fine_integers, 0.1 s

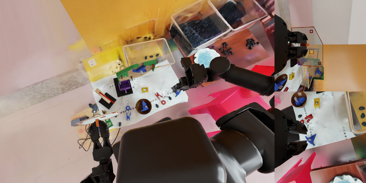R 251 -332 72, 0 5 -100, -31 -95 -5, 29. L 261 185 237, 98 -20 0, -20 -98 0, 12. Camera 158 26 900, 24 -13 -96, -45 -89 1
25110,-33166,7166,-30511,4868,63,2897,26105,18508,23654,21136,-2180,21206,1213

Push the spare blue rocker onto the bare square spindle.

25254,-33941,7077,-30873,4369,67,3020,26105,18509,23649,21121,-2194,21203,0
